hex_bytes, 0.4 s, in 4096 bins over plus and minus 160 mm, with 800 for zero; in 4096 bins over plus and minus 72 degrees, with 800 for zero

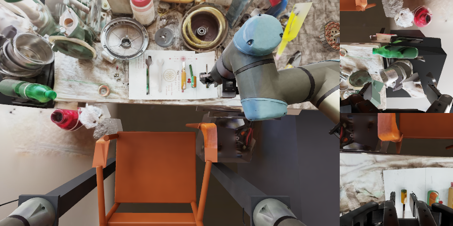R 170 564 165, 0 100 0, -100 0 -1, 26. L -599 215 0, -1 89 46, -100 -2 2, 87. Camera 625, 0 100 8, 100 0 0

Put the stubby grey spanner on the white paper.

5423FA728801805983589800800800800800800006
